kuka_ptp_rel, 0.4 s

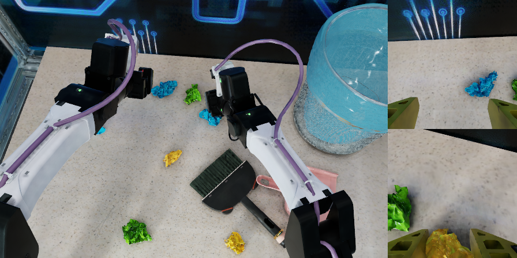R joints 25 159 139 -23 4 2, 636 -25 33, 69 25 -68, 35 -94 1, 34. L joints -13 127 107 -21 -9 -8, 602 193 147, 76 -1 -65, -3 -100 -1, 60. Camera 167 7 759, 44 3 -90, 9 -100 1

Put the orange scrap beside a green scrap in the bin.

R: PTP_REL {A1 0.08, A2 0.40, A3 0.64, A4 -0.81, A5 0.35, A6 0.03}
R: GRIP(29.4)
L: GRIP(58.9)
